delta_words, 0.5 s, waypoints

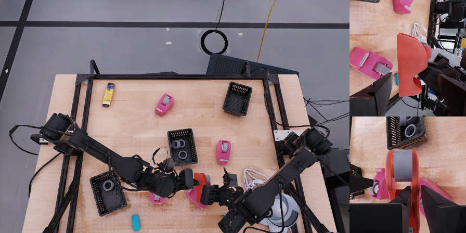R 148 934 121, -54 74 41, 82 57 6, 9. L 79 897 130, 82 57 4, 57 -82 4, 55. Camera 1060, 2 92 40, 100 -3 0

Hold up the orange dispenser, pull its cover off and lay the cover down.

R right 0 close 9 L right 30 down 23 away 1 tipaway 1 open 1
